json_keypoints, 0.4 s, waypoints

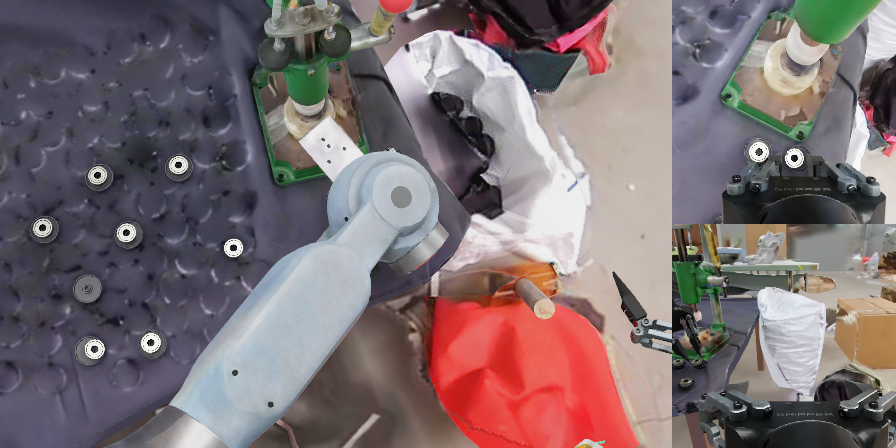R 412 -210 110, 95 14 -29, 15 -99 0, 103. L 601 41 29, 34 -11 -94, 34 -91 22, 28. Camera 291 183 1215, 22 -7 -97, -31 -95 0
{"right": {"points": [298.6, -227.3, 145.0, 403.0, -149.3, 110.1, 421.2, -271.4, 110.0]}, "left": {"points": [560.5, 53.4, 141.4, 608.9, 19.1, 34.5, 592.8, 62.6, 23.8]}}

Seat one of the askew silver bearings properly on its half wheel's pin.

{"left": {"points": [560.6, 51.7, 134.2, 608.7, 17.5, 27.1, 592.7, 61.1, 16.5]}}
